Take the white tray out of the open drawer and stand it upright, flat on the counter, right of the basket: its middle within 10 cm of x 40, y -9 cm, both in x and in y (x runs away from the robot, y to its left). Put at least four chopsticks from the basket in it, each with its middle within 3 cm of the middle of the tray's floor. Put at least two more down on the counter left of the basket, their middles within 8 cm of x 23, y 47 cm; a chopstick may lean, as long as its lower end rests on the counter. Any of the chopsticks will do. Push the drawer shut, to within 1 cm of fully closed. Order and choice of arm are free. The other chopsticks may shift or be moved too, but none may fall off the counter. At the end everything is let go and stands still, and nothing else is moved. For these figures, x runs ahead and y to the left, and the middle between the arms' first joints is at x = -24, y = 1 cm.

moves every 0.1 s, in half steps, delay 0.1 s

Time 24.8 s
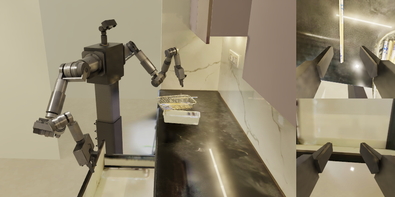C520 R425695526528596503498504400044e368665579 L571662781520598502515499401043e528651818

R432496454494504506500e460476489
R483500493
R498500501
hold
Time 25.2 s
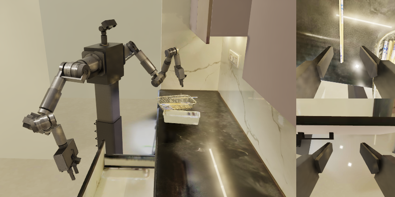C520 R411695515524597498495499400044e358659576 L571662781520598502515499401043e528651818

hold
R504512499
R510522498
R511526502
R511526500502502499500
R511528500
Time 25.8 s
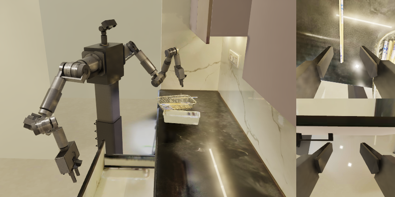C520 R413699515524597498495500400044e359660577 L571662781520598502515499401043e528651818

R513528502
R509520501
R513516500
R519518500499500498500
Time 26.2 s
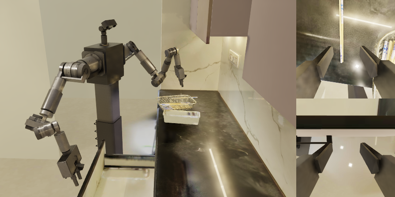C520 R415704515524597499494500400044e360662578 L571662781520598502515499401043e528651818

R520520501
R523512500501500497500
R527504499501500496500
R532502499
